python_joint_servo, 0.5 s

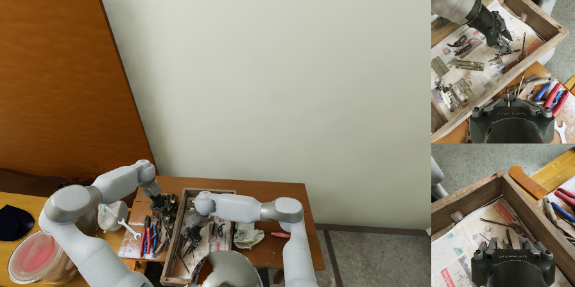R joints 9 85 -71 81 23 -13 -66, 290 172 53, -42 31 -85, 60 80 0, 42. L joints 122 42 -55 -88 -36 -28 64, 415 284 136, -24 -28 -93, -74 67 -1, 4. Camera -49 13 1200, 68 4 -74, 6 -100 0
right.servo_j([0.158, 1.485, -1.231, 1.410, 0.407, -0.226, -1.154])
right.gripper.move(0.042)
left.servo_j([2.137, 0.734, -0.965, -1.539, -0.636, -0.495, 1.111])
left.gripper.move(0.004)

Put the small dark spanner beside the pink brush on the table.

right.servo_j([0.139, 1.493, -1.237, 1.398, 0.403, -0.210, -1.146])
left.servo_j([2.156, 0.724, -0.991, -1.520, -0.616, -0.528, 1.145])
